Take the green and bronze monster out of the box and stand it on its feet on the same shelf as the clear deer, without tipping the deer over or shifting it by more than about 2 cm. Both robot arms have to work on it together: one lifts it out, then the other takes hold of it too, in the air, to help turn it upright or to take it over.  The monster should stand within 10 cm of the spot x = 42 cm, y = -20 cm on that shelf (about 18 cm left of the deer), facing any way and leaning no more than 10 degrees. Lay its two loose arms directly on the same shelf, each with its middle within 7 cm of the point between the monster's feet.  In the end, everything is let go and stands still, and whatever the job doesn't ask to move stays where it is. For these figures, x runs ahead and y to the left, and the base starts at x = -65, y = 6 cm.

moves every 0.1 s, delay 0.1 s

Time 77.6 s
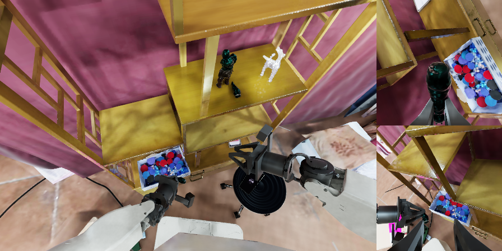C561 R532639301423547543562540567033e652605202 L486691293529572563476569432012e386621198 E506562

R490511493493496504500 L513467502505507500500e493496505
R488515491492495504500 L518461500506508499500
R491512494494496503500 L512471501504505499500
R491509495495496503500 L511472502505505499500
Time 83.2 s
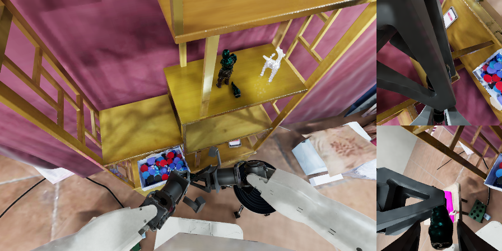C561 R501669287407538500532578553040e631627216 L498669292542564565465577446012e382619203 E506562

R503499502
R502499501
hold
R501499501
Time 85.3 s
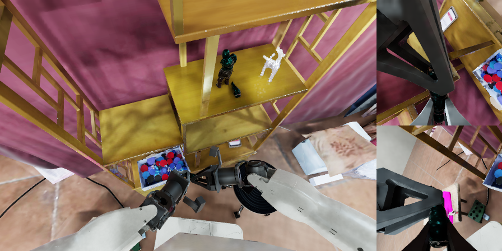C561 R501670287407538501532578553016e631627216 L498669292542564565465577446012e382619203 E506562

R500498500500500500506
hold
hold
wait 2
L500499500500500500517
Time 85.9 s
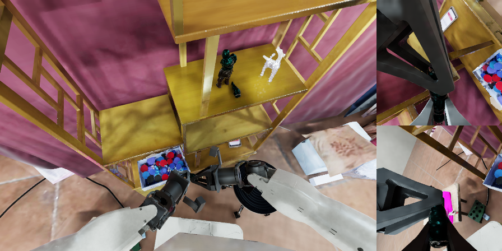C561 R501670287407538501532578553016e631627216 L498669292542564565465577446012e382619203 E506562

L500498500500500500517
L500498500500500500511
hold
hold
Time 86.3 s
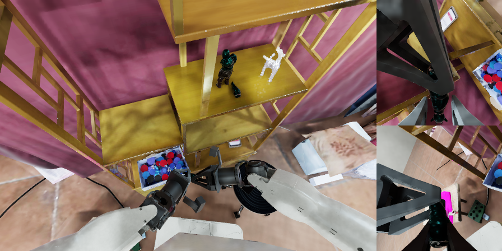C561 R502670287407538501532578553016e632626216 L498669292542564565465577446027e381617203 E506562

hold
R511494500 L492492495
R522489500 L484486491
R530481504504502497500 L478486487
R531477507507504495500 L478492485
R519480504506503497500 L484495488
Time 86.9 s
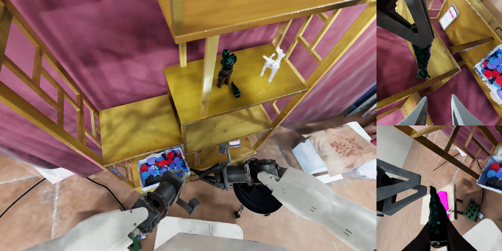C561 R512664291409541506537574557016e638621214 L491664290542563565465577447027e376611202 E506562

R516481503507503496500 L485498489
R517477507510504493500 L483498488
R515474506509503494500 L483499489
R519474510510505494500 L481501487
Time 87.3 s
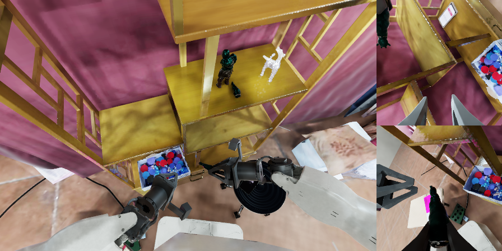C561 R518655293413546515545564562016e645614212 L485663286542564565465577447027e370603201 E506562

R519473512512506493500 L481501487
R515475508510504494500 L483501488
R515476507510503494500 L491502491
R517474510512505493500 L497500496
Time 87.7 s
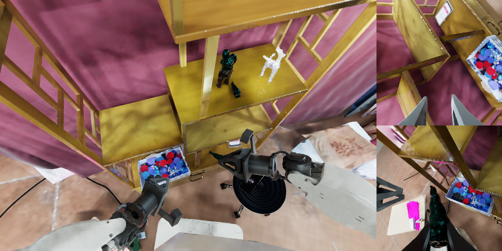C561 R525647298418551528555551567016e650608211 L480663283542564565465577447027e365596201 E506562

R514477507510504494500 L500498499
R515475508510504494500 L500498500
R517474511511505493500
R514476508509504494500
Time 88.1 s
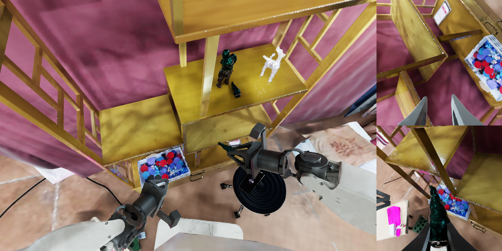C561 R531638302426553541564535569016e654602210 L480664282542564564464577446027e365595201 E506562

R515475510510504494500
R517473512512505493500e506488496
R514476510510504494500e505490496
R509478515508505494500
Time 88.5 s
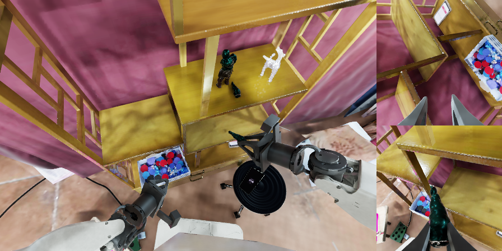C561 R538628308434552555571517568016e657598209 L480664282542564564464577446027e365595201 E506562

R505481519507505493500
R504477524508506493500
R494478530506505496500
R486487532502504497500
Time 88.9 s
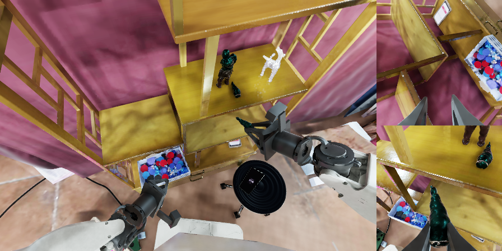C561 R542621317446552566578502562016e654601214 L480664282541564564464576446027e365595201 E506562

R481489536500504498500
R485491524
R484492524500502501500
R484496528498503499500e481511534
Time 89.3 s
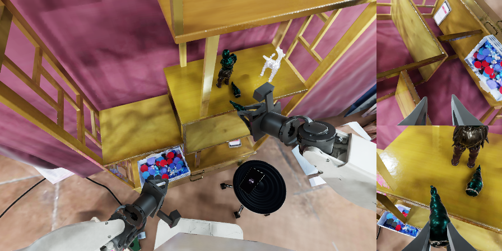C561 R537619327450554568581500559016e646610224 L480664282542564564465577446027e365595201 E506562

R480498532497503499500e478510541
R482491527
R487492524501501500500
R491501518500502499500
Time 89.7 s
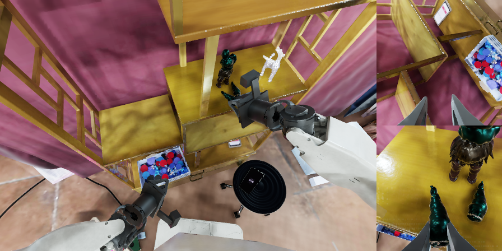C561 R531619337453556568583501556016e640614235 L479664282541564564465577446027e365595201 E506562

R490508512e497492520
R489504508e502486520
R495499509
R503496513
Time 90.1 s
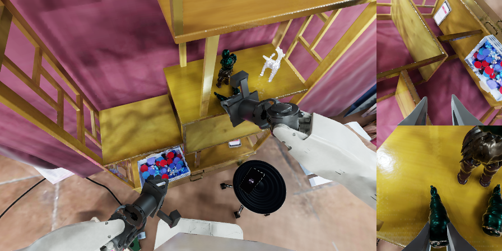C561 R527624340454559567583502556016e638613240 L480664282542564564465577446027e365595201 E506562

R500504506
R496507501e504490508
R495507501e505488509
R498502504
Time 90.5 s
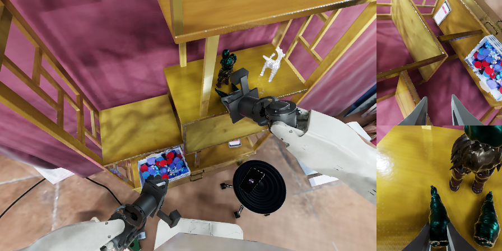C561 R527625343455557568584501555016e638612242 L480664282542564564465577446027e365595201 E506562

R501500506
R498501501
R497500499e501495504
R498500499e502494503
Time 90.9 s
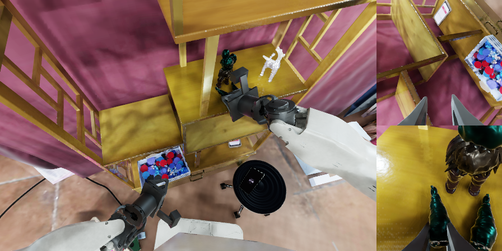C561 R528625344456557569584500554016e639610244 L480664282542564564465577446027e365595201 E506562

hold
hold
hold
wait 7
R499499499500500500518
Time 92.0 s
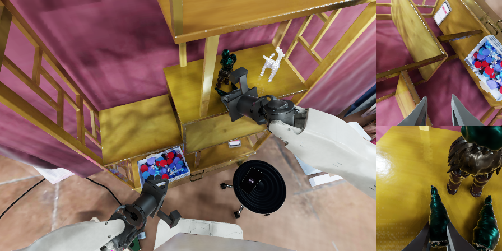C561 R527625344455557569584500554016e640609245 L480664282542564564465577446027e365595201 E506562

R499499499500500500518
R499499499499500500513
hold
hold
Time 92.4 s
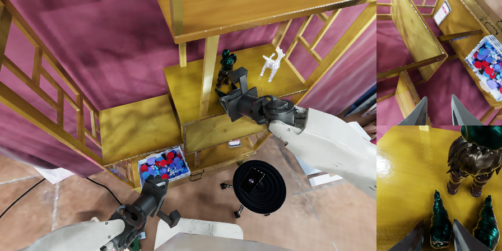C561 R527625345455557569584500554032e640609245 L480664282542564564465577446027e365595201 E506562

hold
R500498500
R506491492
R511484484
R517478477503501501500
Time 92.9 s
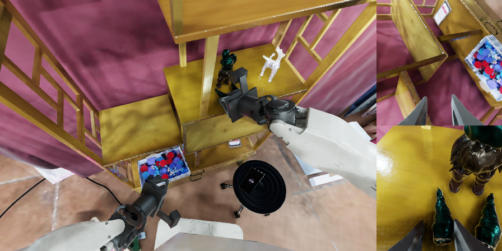C561 R527624342454558568583502555033e641608244 L479664282542564564465577446027e365595201 E506562

R524477477505502501500
R525480474506502503500e530473470
R525482474507503503500e529472467
R524483478508503503500
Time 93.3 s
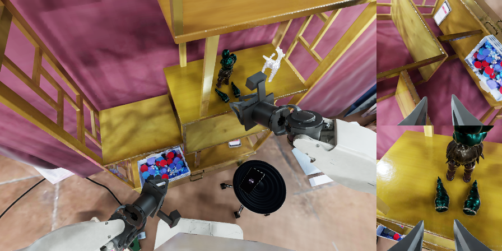C561 R535616333454552572584501554033e650601235 L480664282542564564465577446027e365595201 E506562

R514492485504501502500
R512493488504501502500
R511489490505502503500
R511488488505502503500
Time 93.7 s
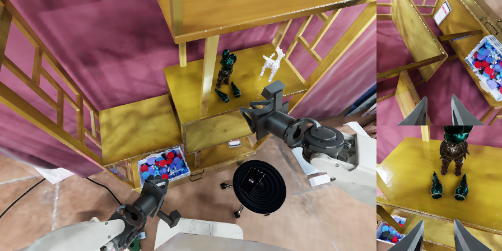C561 R540613326453545576585501552033e656594226 L480664282542564564465577446027e365595201 E506562

R511493490504501502500
R508493493504501501500
R507493494503501501500
R506492495503501501500
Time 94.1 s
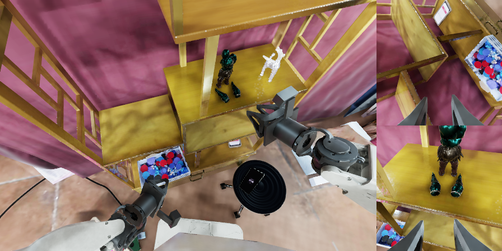C561 R544611322453540578586501551033e660589220 L480664282542564564465577446027e365595201 E506562

R506493495503501501500
R506493495503501501500
R506493495503501501500
R504494498
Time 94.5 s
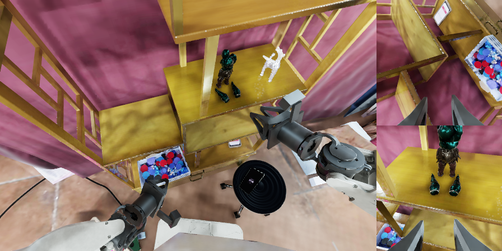C561 R545610320453538580586501550033e661587218 L480664282542564564465577446027e365595201 E506562

R502496500
R501496501
R501496501
R500496501
R500496501
R500496501
R500496501
R500496501
R500496501
R501496500
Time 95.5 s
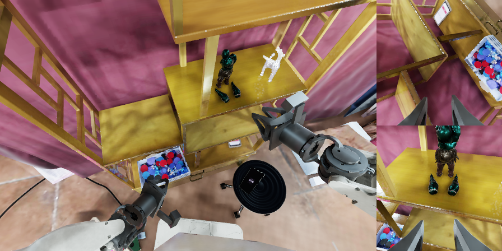C561 R546609320454537580587500550033e662586217 L480664282542564564465577446027e365595201 E506562

R501497500
R500497500
R500498500
R500497500
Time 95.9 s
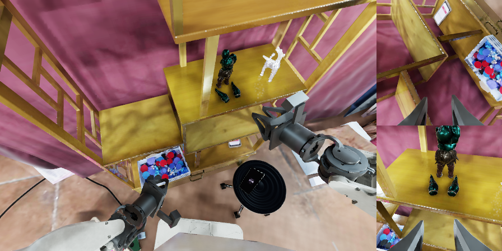C561 R546609320453537581587500550033e662586217 L480664282542564564465577446027e365595201 E506562

R500497500
R500498500
R500498500
R500498500
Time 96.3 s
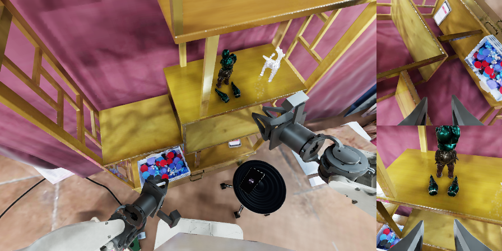C561 R546609320453537581587500550033e662586217 L480664282542564564465577446027e365595201 E506562

R500498500
R500498500
R500497500
R500498500
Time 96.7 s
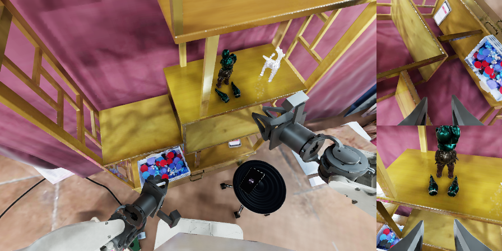C561 R546609320453536581587500550033e662586217 L480664282542564564465577446027e365595201 E506562

hold
hold
R500498500
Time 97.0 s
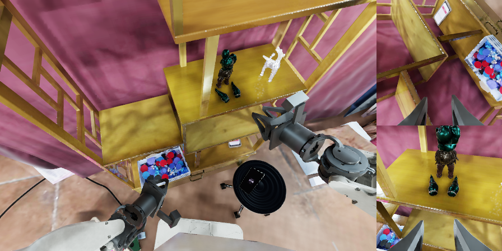C561 R546609320453536581587500550033e662586217 L480664282542564564465577446027e365595201 E506562

R500498500
hold
R500498500
done
